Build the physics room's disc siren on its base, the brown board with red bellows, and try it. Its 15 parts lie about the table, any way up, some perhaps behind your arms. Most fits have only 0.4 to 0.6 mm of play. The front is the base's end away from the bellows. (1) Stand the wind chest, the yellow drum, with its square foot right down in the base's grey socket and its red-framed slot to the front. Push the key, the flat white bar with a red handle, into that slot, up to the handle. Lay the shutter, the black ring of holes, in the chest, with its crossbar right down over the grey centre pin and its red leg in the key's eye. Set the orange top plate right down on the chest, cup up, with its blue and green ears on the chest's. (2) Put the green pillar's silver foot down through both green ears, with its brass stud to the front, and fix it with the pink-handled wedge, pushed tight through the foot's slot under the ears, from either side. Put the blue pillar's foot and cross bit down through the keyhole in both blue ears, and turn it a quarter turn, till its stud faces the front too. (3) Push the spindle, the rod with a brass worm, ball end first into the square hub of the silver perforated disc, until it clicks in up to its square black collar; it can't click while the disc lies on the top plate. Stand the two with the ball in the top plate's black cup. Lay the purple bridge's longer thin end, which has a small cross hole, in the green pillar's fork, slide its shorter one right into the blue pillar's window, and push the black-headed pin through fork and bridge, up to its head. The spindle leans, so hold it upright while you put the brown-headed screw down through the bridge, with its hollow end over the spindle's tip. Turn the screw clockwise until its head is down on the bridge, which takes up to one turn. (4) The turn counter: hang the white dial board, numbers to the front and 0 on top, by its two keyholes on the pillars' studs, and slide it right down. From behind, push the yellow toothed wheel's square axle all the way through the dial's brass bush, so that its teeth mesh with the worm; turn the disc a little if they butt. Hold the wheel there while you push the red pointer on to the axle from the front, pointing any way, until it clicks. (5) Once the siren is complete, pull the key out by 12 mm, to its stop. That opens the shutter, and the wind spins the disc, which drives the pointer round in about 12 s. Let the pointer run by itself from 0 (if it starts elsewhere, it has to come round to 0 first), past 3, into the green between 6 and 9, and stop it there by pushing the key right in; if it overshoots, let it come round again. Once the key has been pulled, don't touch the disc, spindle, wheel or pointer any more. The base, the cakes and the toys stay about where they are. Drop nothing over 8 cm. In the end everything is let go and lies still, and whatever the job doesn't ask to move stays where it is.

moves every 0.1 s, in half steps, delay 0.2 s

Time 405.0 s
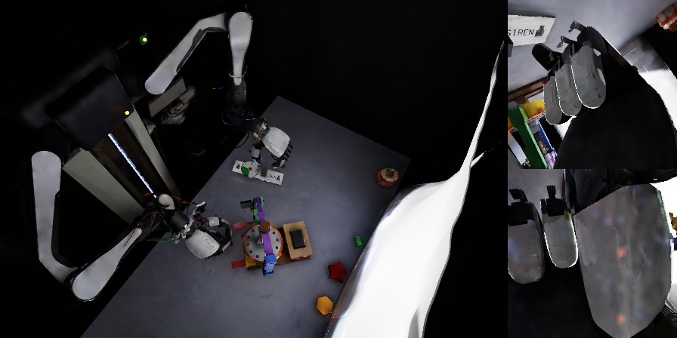C561 R482728320570548553466457584000 L514723381479586454596510474034

R505500503
R509500504
R514500503
R516500504
R514496503
R514494503
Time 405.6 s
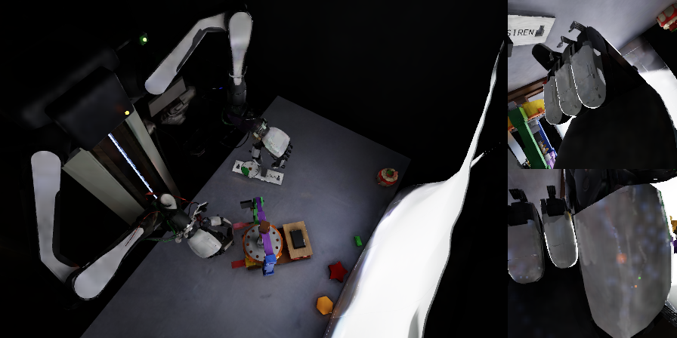C561 R484728321570549553466457584000 L514723381479586454596510474034

R514490503
R514488503
R518484504
R519482504
R523478505
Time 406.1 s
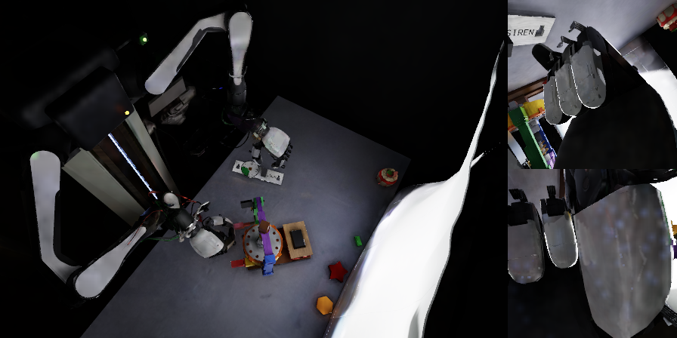C561 R485728321568551552468456584000 L514723381479586454596510474034

R525476506501498494500
R527474508502498492500
R531470509502498490500
R531468509502496490500
R533466510503496488500
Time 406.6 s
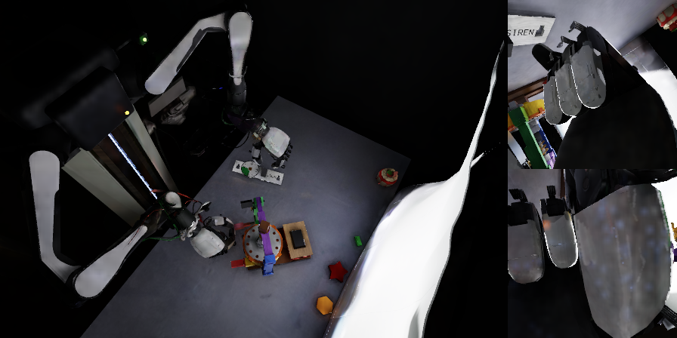C561 R485728320567553552470456585000 L514723381479586454596510474034

R533468510503498486500
R532468512503498486500
R532468512503498486500
R531468509503496486500
R531470509503496486500
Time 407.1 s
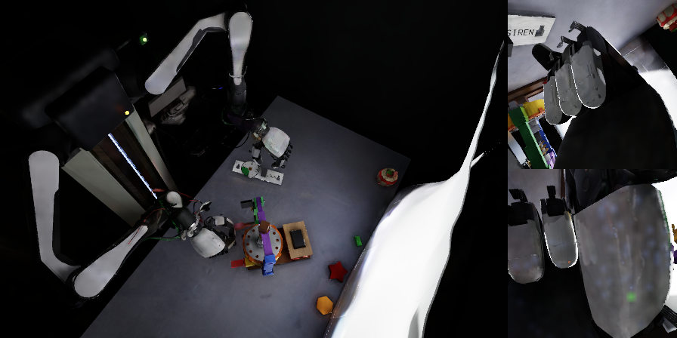C561 R485728320566554552471455585000 L514723381479586454596510474034

R531470509503496486500
R530470511501498486500
R530470511501498486500
R530470511503496486500
R529470509503496486500
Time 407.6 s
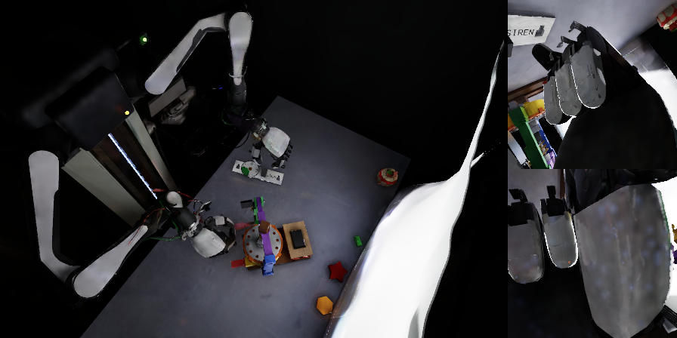C561 R485728321566554552471455585000 L514723381479586454596510474034

R529470509503496486500
R528470511503496486500
R528470511501498486500
R528470511501498486500
R528470511503496486500
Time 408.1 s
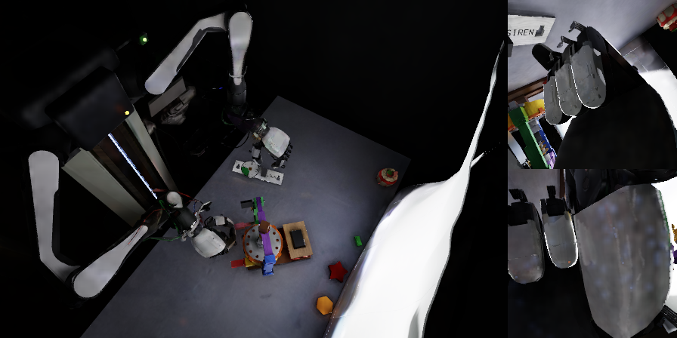C561 R485728320566554552470455584000 L514723381479586454596510474034

R529472509503496488500
R518482504502498492500
R516484504500500492500
R516484504500500492500
R515484506502500492500
